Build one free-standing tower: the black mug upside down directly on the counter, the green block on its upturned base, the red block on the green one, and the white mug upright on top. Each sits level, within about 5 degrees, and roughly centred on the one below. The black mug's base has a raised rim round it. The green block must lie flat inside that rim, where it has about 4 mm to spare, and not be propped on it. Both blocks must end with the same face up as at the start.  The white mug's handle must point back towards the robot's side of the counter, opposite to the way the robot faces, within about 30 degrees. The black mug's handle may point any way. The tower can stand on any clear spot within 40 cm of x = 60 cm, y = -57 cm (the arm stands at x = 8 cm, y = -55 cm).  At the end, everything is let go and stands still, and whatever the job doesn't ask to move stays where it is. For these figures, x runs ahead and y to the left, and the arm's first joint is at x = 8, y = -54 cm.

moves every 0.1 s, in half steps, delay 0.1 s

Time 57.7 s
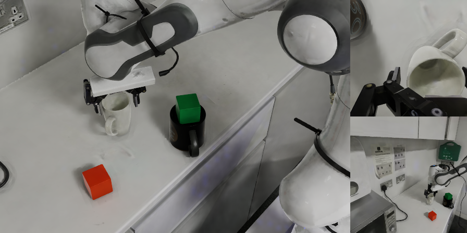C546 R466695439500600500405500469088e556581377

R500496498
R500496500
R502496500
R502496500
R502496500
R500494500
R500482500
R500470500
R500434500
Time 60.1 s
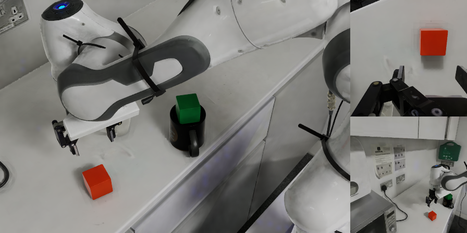C546 R457685400501600500413501450076e562578360

R499520460498500502500
R499518462
R497516466
R497512470498500502500
R496512476
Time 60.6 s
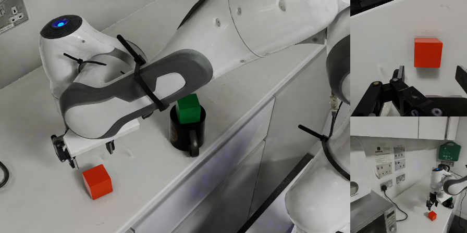C546 R457688395501600501414501449076e562578359

R498514482
R497516486
R497518488
R497514490
R495510490
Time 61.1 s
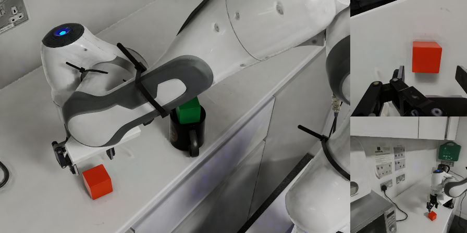C546 R457691394500600501415501448076e562578359

R495504490
R495500490
R497498490
R497498492
R497498492
R497498492
R497498492
R497498492
R497498492
R497498494
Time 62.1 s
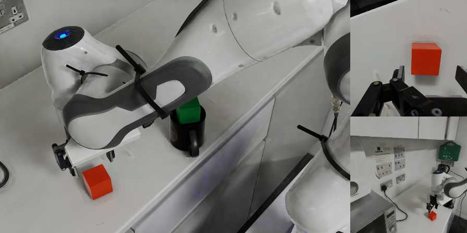C546 R457692393500600501414500448076e561578359

R498498496
hold
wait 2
R506502504498504500500
R511506507498508500500
R511518509498508500500
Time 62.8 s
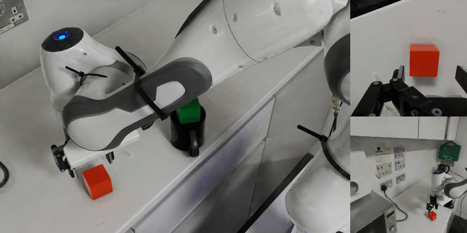C546 R457692392500600500414500449076e561578359

R511532507
R507542507
R506548504
R504546504
R501542506
